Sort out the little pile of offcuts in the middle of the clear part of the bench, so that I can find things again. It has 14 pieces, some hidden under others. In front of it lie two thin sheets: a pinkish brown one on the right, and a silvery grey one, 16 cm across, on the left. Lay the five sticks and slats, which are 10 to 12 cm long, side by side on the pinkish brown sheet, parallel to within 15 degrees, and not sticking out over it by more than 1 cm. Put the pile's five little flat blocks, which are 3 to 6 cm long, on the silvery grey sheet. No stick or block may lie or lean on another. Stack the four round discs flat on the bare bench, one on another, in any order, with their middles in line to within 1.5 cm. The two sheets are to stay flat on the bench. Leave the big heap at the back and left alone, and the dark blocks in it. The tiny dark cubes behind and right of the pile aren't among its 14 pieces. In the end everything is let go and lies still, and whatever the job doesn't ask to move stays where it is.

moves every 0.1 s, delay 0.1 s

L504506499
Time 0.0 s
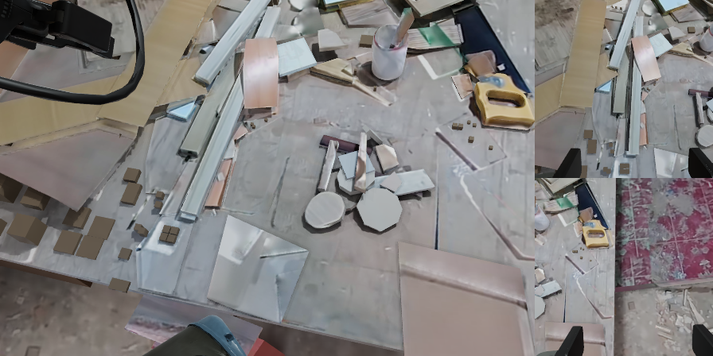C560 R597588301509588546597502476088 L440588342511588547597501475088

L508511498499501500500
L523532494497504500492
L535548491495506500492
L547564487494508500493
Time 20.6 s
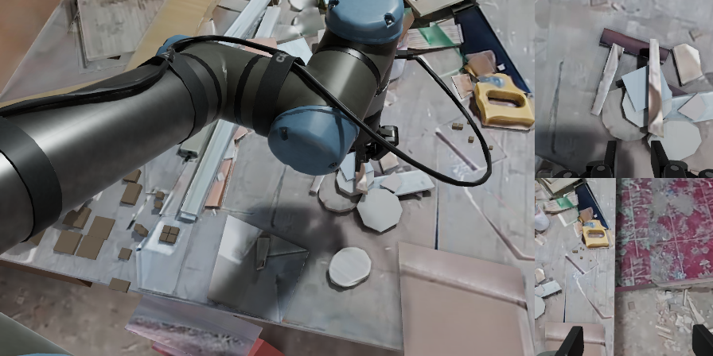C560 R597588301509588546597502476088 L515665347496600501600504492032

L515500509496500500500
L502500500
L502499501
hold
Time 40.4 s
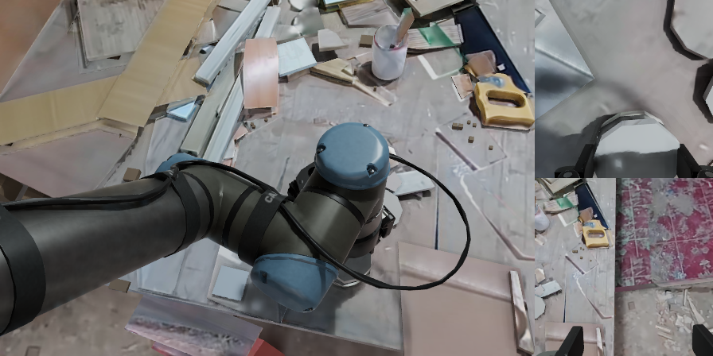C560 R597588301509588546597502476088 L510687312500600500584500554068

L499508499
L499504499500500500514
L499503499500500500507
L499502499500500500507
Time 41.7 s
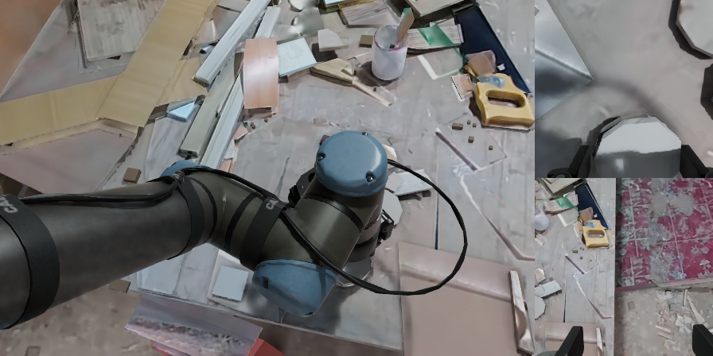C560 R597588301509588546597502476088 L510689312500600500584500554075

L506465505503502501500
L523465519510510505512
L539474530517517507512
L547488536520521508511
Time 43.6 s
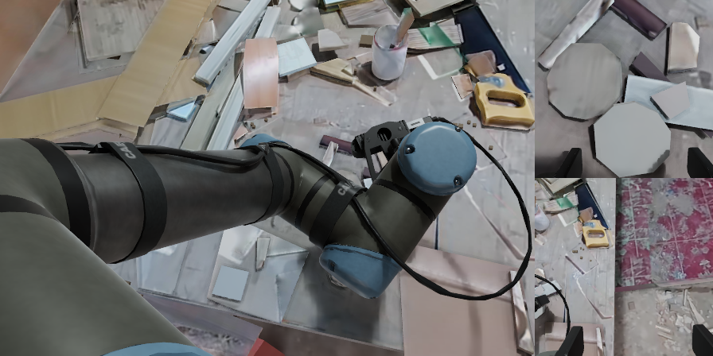C560 R597588301509588546597502476088 L525687335493596529596498529087

L499512503
L499508502
L499503501500500500493
L499502500500500500493
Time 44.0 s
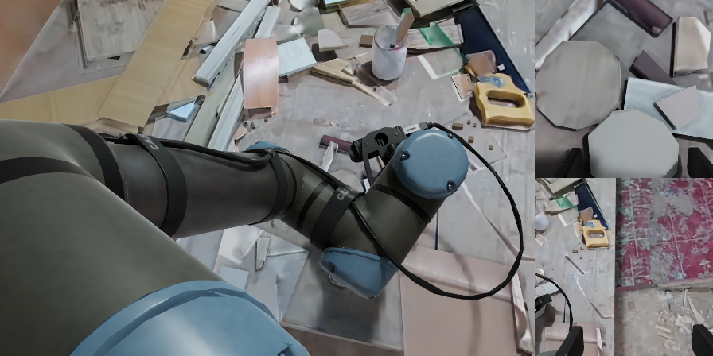C560 R597588301509588546597502476088 L525692336493596529596498529087

L499501500500500500474
L499500500500500500481
L499499500500500500481
L499499500500500500491
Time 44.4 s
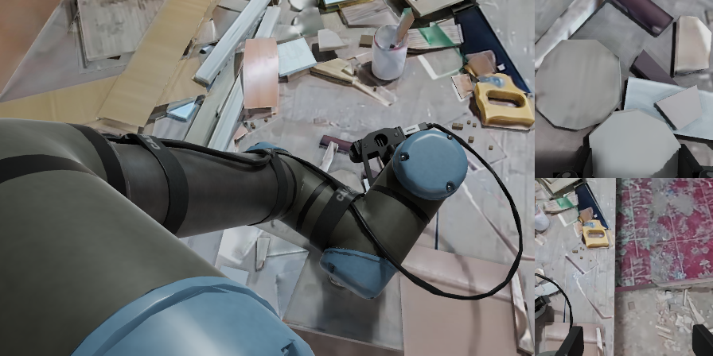C560 R597588301509588546597502476088 L525692336493596529596498529069

L499491500500500500491
L500482500500500500491
L500471500
L501466501
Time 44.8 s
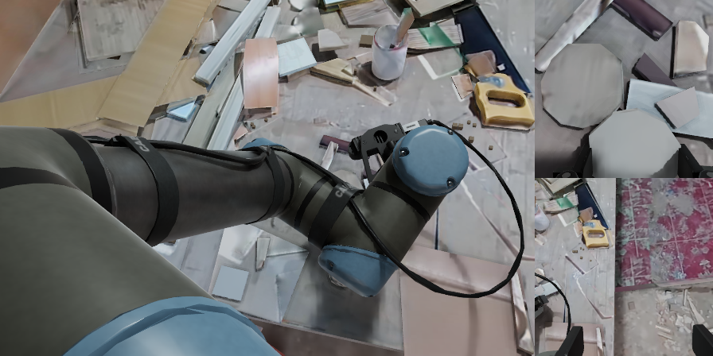C560 R597588301509588546597502476088 L525688336493596529596498529069

L501473501
L501482501
L500493500
L501496500
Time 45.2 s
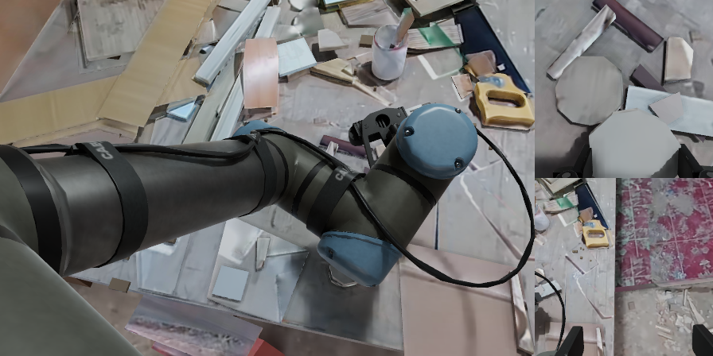C560 R597588301509588546597502476088 L525680336493596529596498529069

hold
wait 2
L497499494498500499490
L493499488496500499490
L480500465488500497490
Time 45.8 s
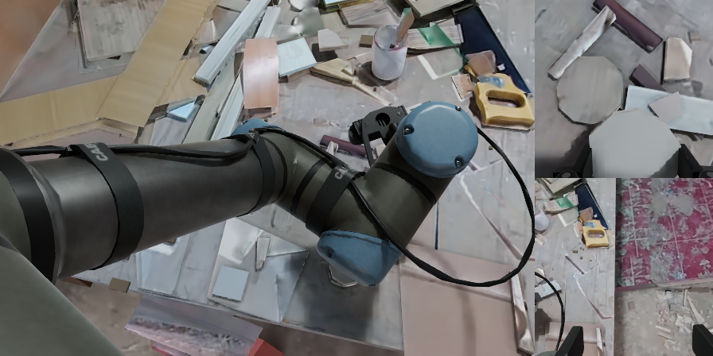C560 R597588301509588546597502476088 L524679335494596528596498529069

L469500447482500496490
L465502440480500495490
L469504446482500496490
L481511467489500498490
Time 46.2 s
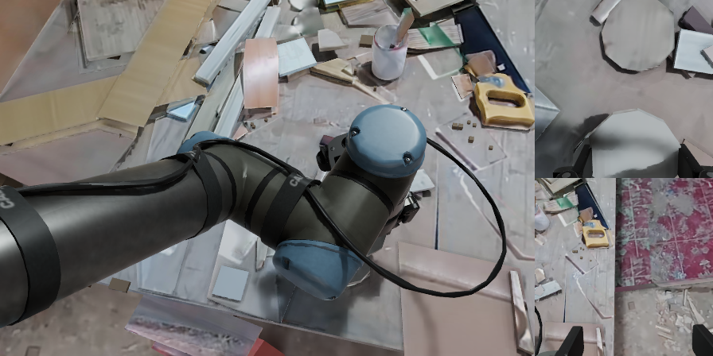C560 R597588301509588546597502476088 L514680318498600507596500529069

L491516484494500499490
L498518498
L499517499
L499511499
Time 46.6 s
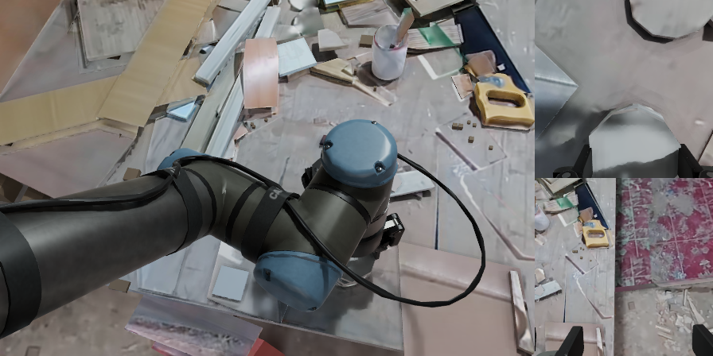C560 R597588301509588546597502476088 L511685311500600500596500529069

L500508499
L500503499500500500514
L500502500500500500507
L500501500500500500507
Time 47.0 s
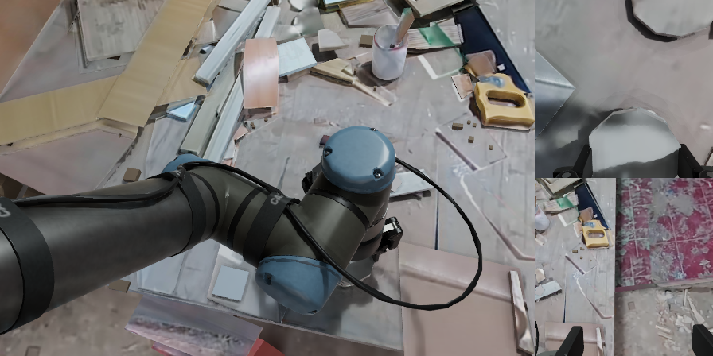C560 R597588301509588546597502476088 L511687311500600500596500529078

hold
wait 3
L500496499
L500491499
L499475503500502500500
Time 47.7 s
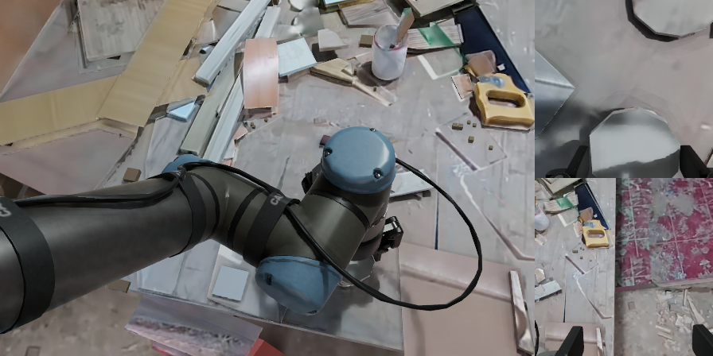C560 R597588301509588546597502476088 L510687311499600500596501529077

L499463508501503500500
L495463531502514500486
L490473551503523500486
L486486574504533499472
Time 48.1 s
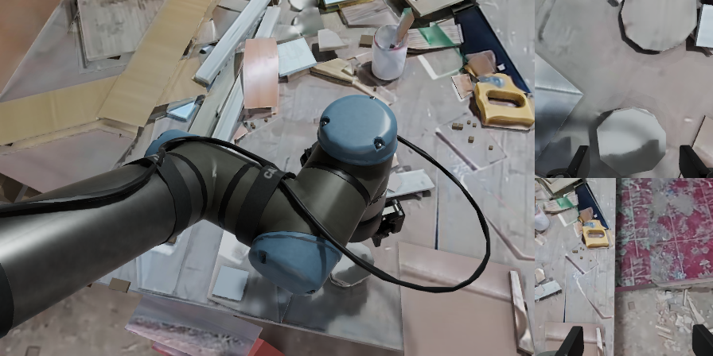C560 R597588301509588546597502476088 L509676317500600501598500520069

L484494580504536499485
L484500582504537499470
L484500578504535499483
L489500556503525499483
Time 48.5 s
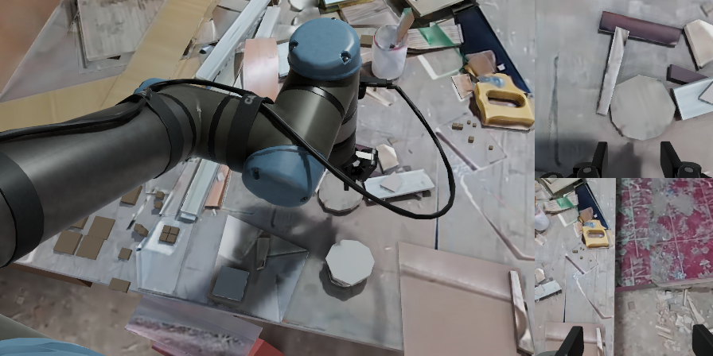C560 R597588301509588546597502476088 L504674345502600506597499476042

L493499535502515499495
L498499513501506499500
L499499506
hold
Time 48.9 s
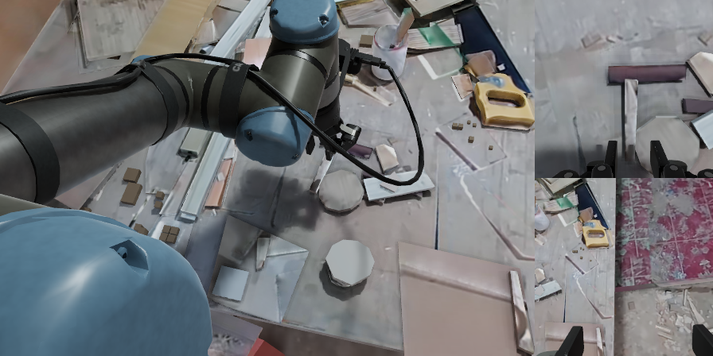C560 R597588301509588546597502476088 L502674357505600507591499458031

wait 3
L501502504
L503503507
L506514513
L509523517
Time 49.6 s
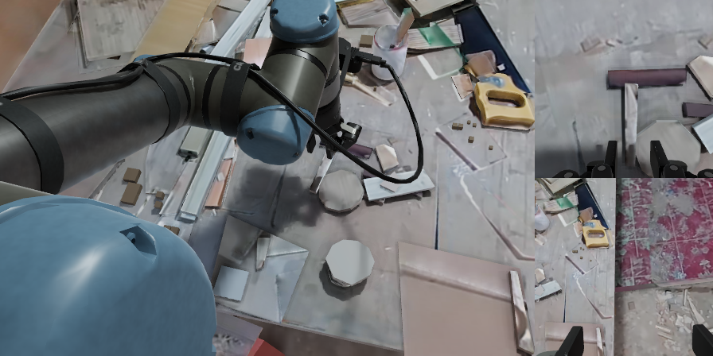C560 R597588301509588546597502476088 L502675359505600507591499458031

L508534514
L505536509
L502531503
L502523501
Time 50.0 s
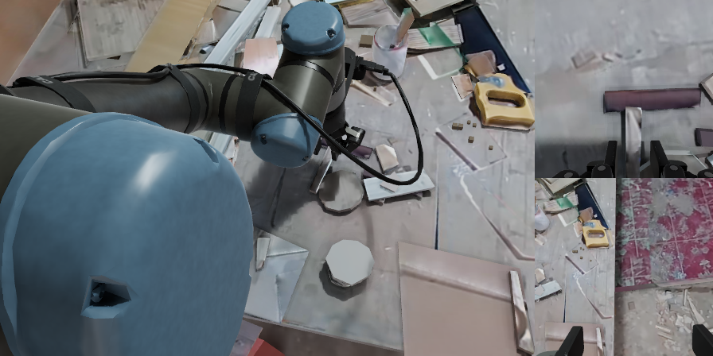C560 R597588301509588546597502476088 L504686363505600508590499457031

L501513500
L501508500
L500503500499499500493
L501501500499499500493
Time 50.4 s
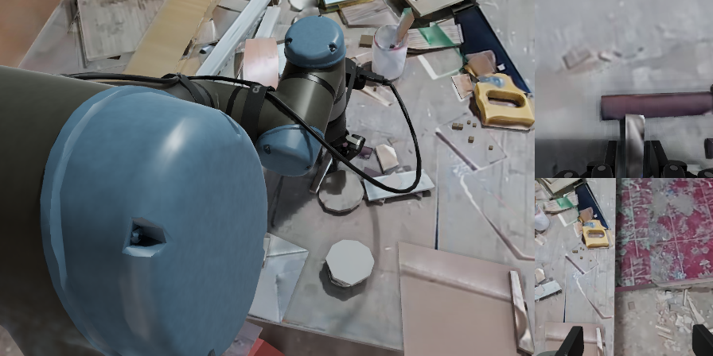C560 R597588301509588546597502476088 L505691363505600507590499457031

L501500500500499500474
L500500500500499500481
L500500500500500500482
L500499499500500500491
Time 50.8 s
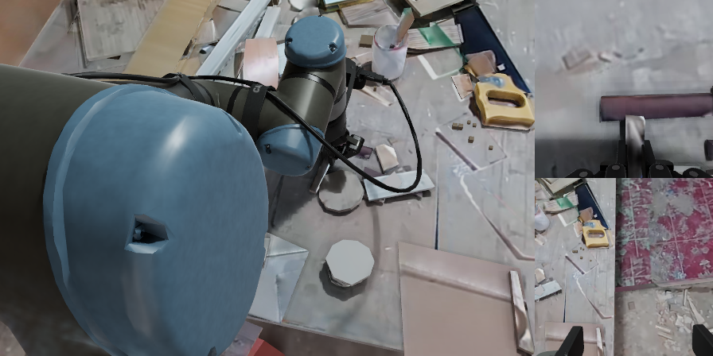C560 R597588301509588546597502476088 L505691364505600507591499458014

L500491500500500500491
L500482500500500500491
L500471501
L500466501
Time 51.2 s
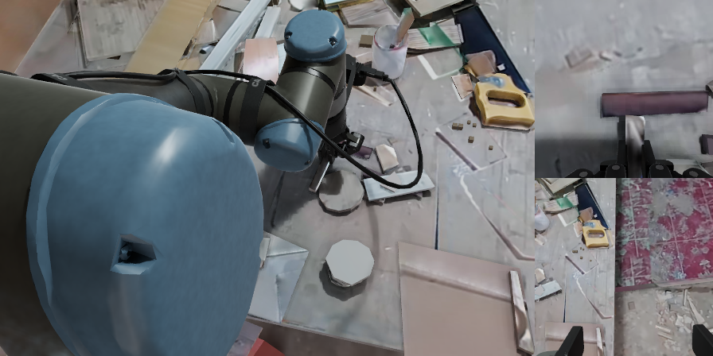C560 R597588301509588546597502476088 L505687363505600507591498458014

L500473501
L500482501
L500493501
L501495501
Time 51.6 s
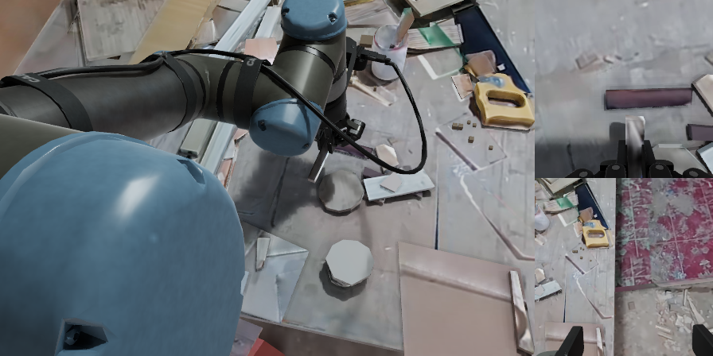C560 R597588301509588546597502476088 L505679363505600507591498458014

hold
hold
hold
hold
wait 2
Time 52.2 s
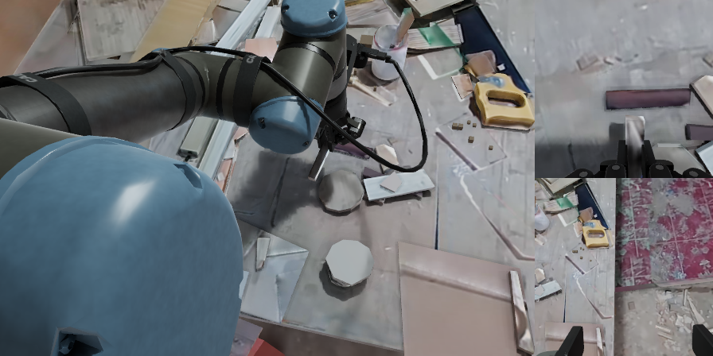C560 R597588301509588546597502476088 L505678363505600507591498458014

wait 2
L504500495
L509500490500498500490
L526501470499495501490
L539501455499492501490
L552501439498491501490
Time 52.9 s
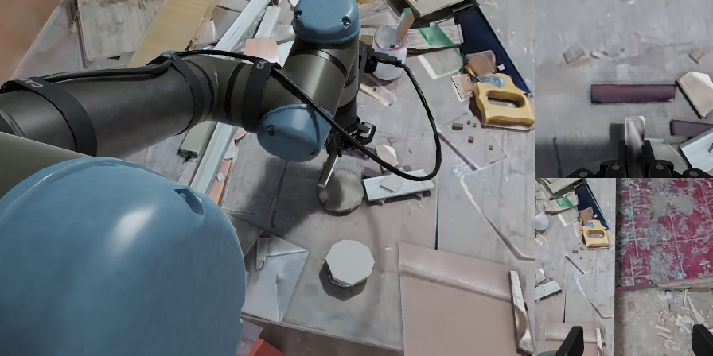C560 R597588301509588546597502476088 L511678357504600507592499461014

L553501438498490501490
L555501436497490502490
L554501437498490502490
L555500437498490501490
